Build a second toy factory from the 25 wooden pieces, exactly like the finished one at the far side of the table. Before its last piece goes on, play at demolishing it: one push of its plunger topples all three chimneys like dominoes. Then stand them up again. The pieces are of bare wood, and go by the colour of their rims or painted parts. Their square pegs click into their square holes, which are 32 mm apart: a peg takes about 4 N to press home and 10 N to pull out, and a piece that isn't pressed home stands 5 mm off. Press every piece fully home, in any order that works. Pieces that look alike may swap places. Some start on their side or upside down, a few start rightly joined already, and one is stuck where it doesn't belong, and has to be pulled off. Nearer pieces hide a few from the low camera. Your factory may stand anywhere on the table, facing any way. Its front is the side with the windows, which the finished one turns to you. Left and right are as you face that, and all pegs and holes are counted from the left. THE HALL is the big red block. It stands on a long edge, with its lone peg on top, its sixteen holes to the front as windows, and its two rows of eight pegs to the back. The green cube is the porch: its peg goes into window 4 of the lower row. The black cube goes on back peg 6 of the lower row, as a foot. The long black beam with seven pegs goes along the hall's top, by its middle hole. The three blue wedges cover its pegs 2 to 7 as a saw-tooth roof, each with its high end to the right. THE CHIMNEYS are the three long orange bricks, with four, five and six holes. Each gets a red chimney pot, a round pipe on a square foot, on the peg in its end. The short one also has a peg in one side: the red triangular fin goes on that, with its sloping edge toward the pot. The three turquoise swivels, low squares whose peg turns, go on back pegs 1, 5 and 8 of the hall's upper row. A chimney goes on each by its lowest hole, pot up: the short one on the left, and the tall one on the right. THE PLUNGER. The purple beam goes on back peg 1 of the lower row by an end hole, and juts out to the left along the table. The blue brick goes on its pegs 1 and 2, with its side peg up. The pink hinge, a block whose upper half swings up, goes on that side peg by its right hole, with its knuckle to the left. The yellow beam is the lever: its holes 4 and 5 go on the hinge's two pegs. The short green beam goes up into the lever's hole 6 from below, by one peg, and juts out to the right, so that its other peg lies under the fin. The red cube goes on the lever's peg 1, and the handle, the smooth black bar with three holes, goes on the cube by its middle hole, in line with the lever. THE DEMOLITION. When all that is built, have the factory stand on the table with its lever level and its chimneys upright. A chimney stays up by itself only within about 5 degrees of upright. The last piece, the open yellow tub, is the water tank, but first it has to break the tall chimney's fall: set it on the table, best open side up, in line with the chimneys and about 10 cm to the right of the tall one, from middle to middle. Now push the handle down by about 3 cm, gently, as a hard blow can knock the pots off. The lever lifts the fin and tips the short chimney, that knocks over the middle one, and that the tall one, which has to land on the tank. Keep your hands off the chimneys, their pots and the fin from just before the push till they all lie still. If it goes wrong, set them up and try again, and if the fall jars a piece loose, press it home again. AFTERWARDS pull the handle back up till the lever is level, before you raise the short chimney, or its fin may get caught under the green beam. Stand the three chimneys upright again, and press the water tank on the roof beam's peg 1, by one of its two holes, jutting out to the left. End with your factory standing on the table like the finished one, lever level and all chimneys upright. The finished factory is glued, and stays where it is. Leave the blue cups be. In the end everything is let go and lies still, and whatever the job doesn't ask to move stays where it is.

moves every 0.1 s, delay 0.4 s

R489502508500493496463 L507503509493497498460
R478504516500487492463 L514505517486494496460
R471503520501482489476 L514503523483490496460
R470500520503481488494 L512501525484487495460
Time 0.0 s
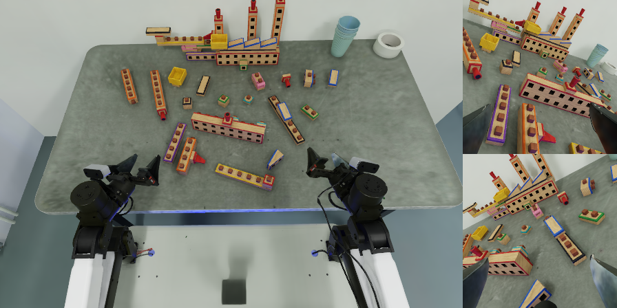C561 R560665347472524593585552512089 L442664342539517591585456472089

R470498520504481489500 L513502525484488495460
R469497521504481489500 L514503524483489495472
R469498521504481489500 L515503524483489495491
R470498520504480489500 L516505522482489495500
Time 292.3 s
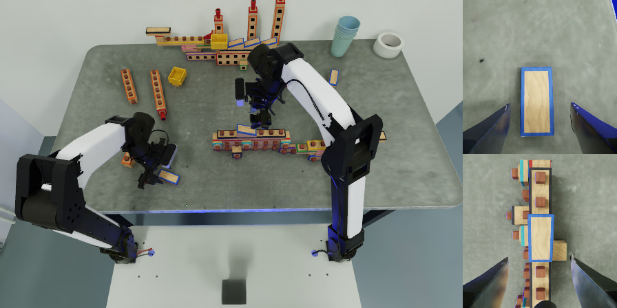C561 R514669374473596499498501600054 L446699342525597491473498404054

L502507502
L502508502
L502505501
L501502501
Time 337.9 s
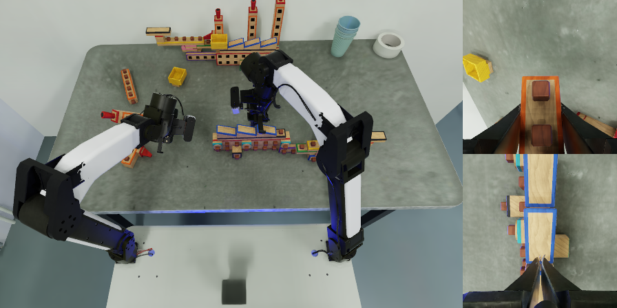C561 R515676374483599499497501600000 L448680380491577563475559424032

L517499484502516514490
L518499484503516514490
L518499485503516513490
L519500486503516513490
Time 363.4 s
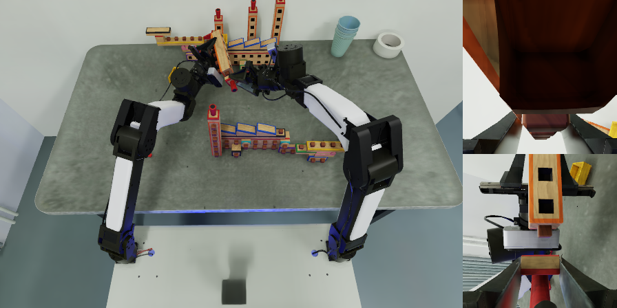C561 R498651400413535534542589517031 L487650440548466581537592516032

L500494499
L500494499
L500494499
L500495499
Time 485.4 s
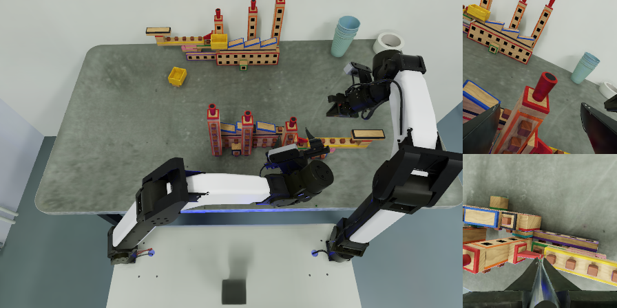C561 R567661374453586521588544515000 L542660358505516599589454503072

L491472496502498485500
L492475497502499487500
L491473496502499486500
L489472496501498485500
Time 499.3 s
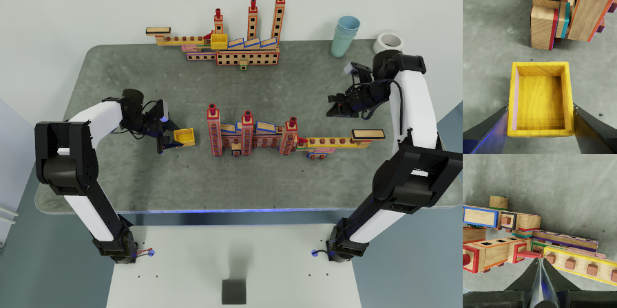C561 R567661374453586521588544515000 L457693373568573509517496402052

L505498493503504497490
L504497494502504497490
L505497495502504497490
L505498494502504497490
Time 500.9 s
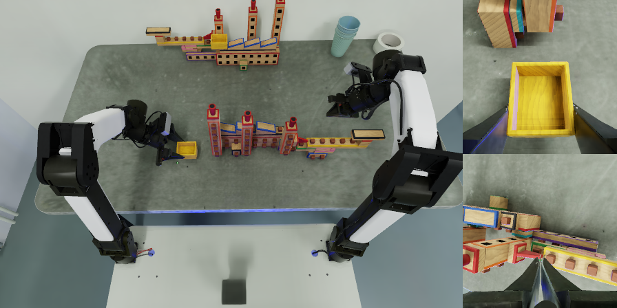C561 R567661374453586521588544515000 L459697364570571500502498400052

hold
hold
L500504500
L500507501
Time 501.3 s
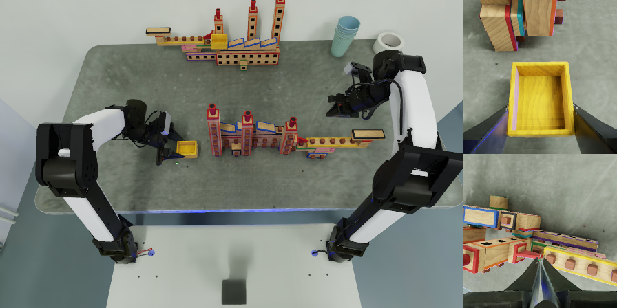C561 R567661374453586521588544515000 L459696364571570501502499400052

L500508501
L500509500
L500509500500501500490
L500510500
L500507500
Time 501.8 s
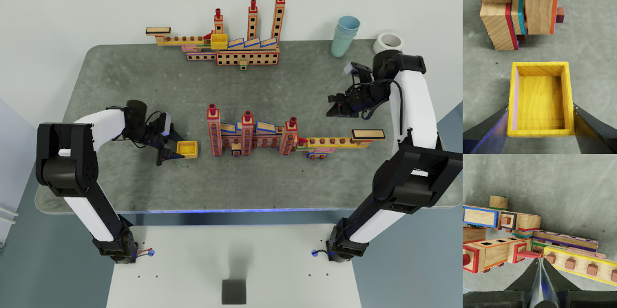C561 R567661374453586521588544515000 L459697365571570501503499400052

L500504500
hold
hold
hold
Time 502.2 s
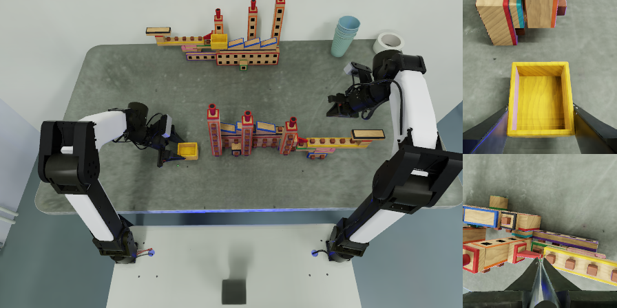C561 R567661374453586521588544515000 L459700365571570501502499400052

hold
hold
R506501499503494496540 L500500500500500500524
R512502498505488492540 L500500500500500500524
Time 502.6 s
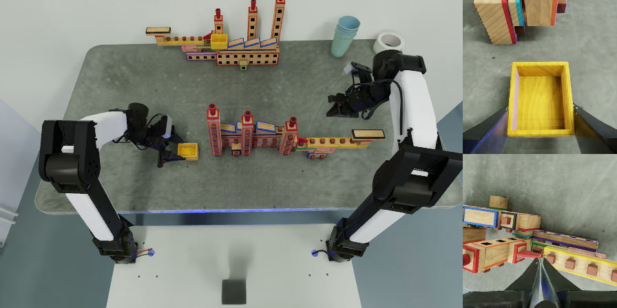C561 R567661374453586521588544515000 L459701365571570501502499400052

R515502497506485490535 L492488500500499500520
R515502496505484489516 L485474499500498500500
R511502497504488492505 L486475499
R511502497503488492500 L484477495499493501500
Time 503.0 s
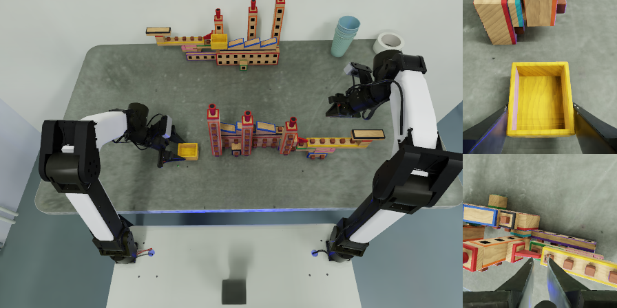C561 R568661373454587521589542520020 L459701365571570501502500400063

R513502497504486491500 L478477492497487501500
R510502497503489493500 L482481495498488501500
R511501497502488493500 L483488495497486502500
R513501497503485492500 L480489493496483502500
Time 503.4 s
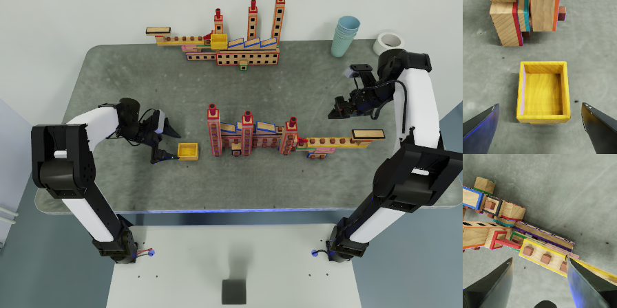C561 R573661373460590520588532535045 L455694365571570503504500400074

R516502496503482490500 L475486494497479503500
R516503496503481490500 L475487494498478503500
R516502496502481490500 L476488494497478503500
R516502495501481491500 L476487495497478502500
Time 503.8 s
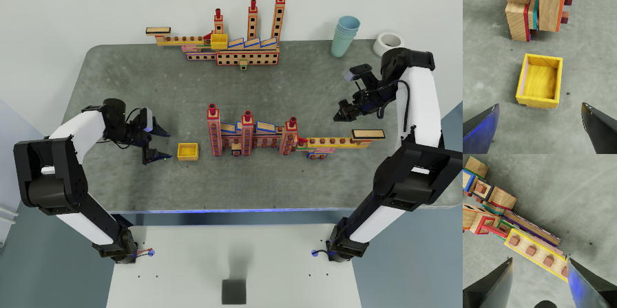C561 R577662372466592518583521551046 L448687362570570513520498402074

R515502495501480491500 L475487495497478502500
R515503495501480491500 L475487494497478503500
R515502495500480491500 L475488494497478503500
R516502495500480492500 L475488493497478502500
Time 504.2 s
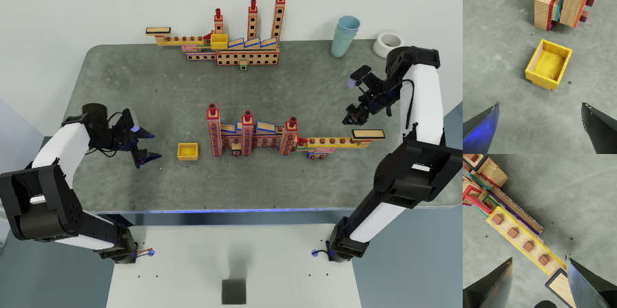C561 R583662371473595515571509570046 L440682359563573528545495411074

R516502495499480492500 L474488493497478502500
R515502495499480492500 L474487493497478502500
R514502495498480493500 L475487492497477503500
R515502495497480493500 L475487492497477503500
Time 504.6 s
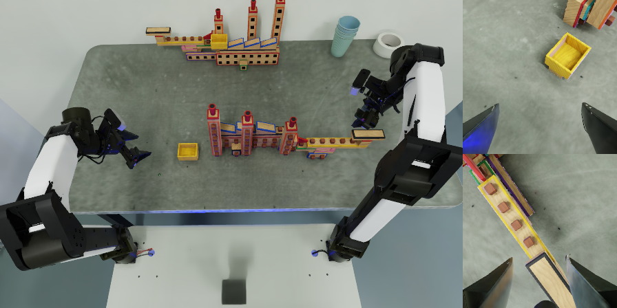C561 R589663370481597511553501585046 L431677357552575541567495426074

R515503494497480493500 L474486493498477502500
R515504494497480494500 L473486493498477502500
R515509494496479494500 L473485493498478503500
R515514495496479494500 L473485493498478503500
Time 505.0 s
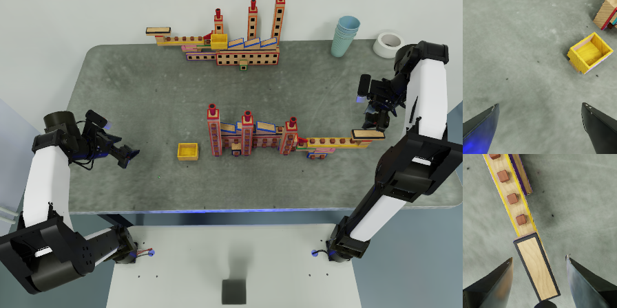C561 R595664370488599508531496595046 L423672354538577551584494446074

R509511496497486496500 L474486492498477503500
R503506498498494499500 L474485492498477503500
R499502498 L475486492499478503500
R499502497 L477487493499481502500
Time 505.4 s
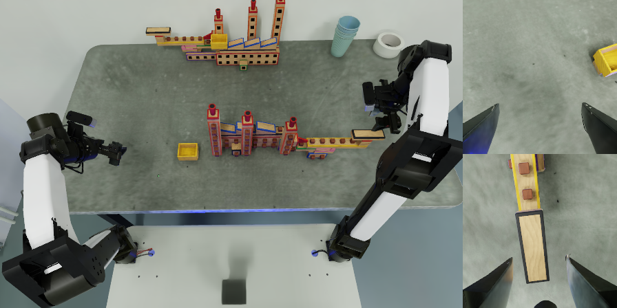C561 R601665369494600503509497600046 L415668352524579556594494467074

R499501497 L481489494499484502500
R499501497 L488492497500490502500
R499501498 L490494497500492502500
R499501499 L489493497500492502500
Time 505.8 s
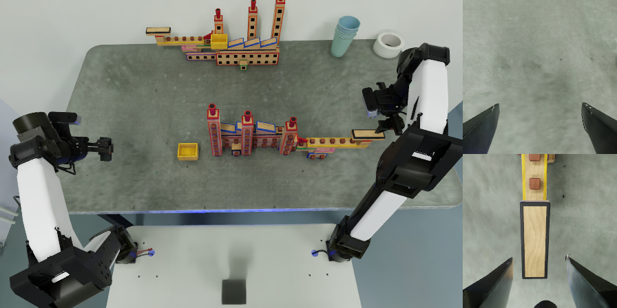C561 R603667368498600501497499600046 L406663348506581558600496495074

L488492497500491503500
L489492497500491503500
L489493497500491502500
L489493497501492502500
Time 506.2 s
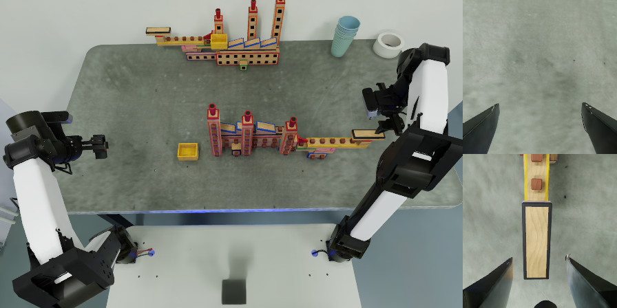C561 R603667368497600500497500600046 L403661347499582557600496506074

L491494498501493502500
L493495499501496502500
L495495499501497502500
L496496500501498502500
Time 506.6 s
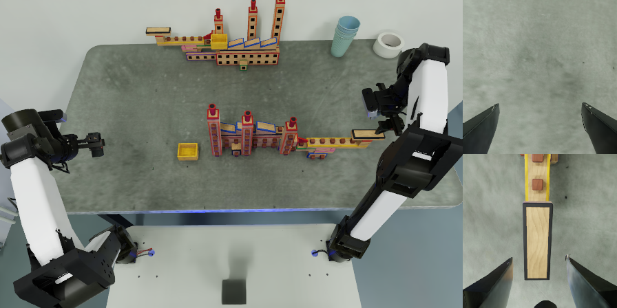C561 R603668368497600500497500600046 L400659346494582556599497515074

L497496500
L497496500
L497496500
L498497500
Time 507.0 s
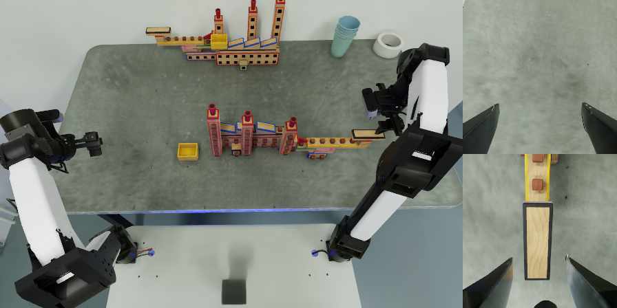C561 R603668368497600500497500600046 L399659346492583556598497518074

L499499501
L499499500
hold
hold
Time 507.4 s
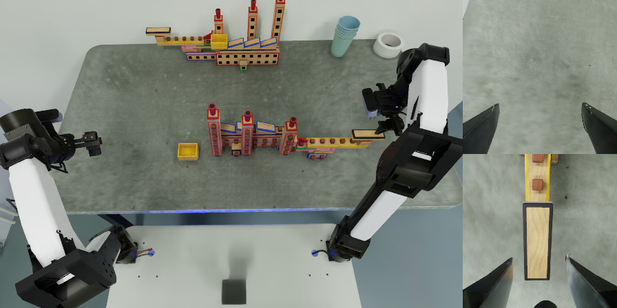C561 R603668368497600500497500600046 L398658346490582556598498519074

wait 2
R500510499
R499518499
R500520500
R500511502
R500508502
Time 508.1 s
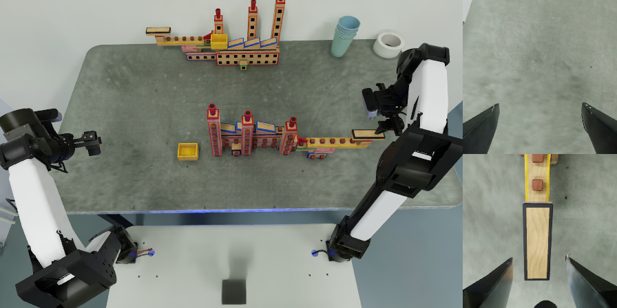C561 R603668368497600500497500600046 L398658346490582557598499520074

R500509501
R499510501
R499508501
R499507501
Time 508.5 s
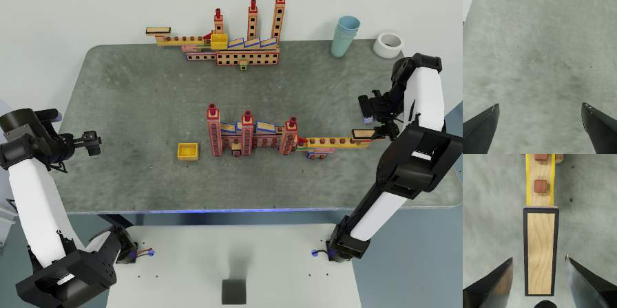C561 R603674367497600499497501600046 L398658346490582557598499520074

R500507501500500499500
R500507501
R500506500
R500504500
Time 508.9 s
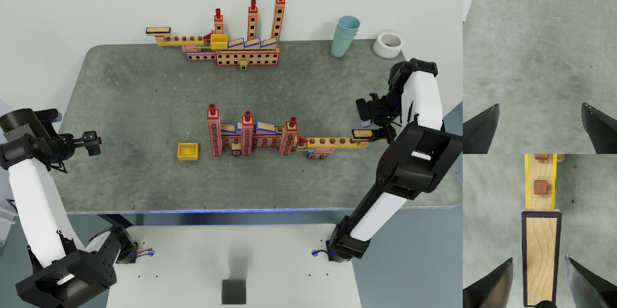C561 R603678367497600499497501600046 L398658346490582556598499520074

hold
R501501500500501499460
R501501500500501499460
R501501500500501499468
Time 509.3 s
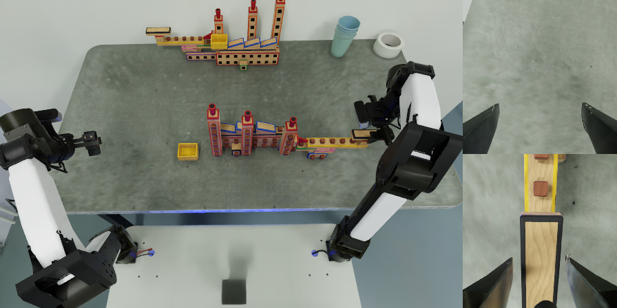C561 R602680367497600499496500600046 L398658346490582556598499519074

R501501499500501499470
R501501499500500499470
R501500500500500499470
hold
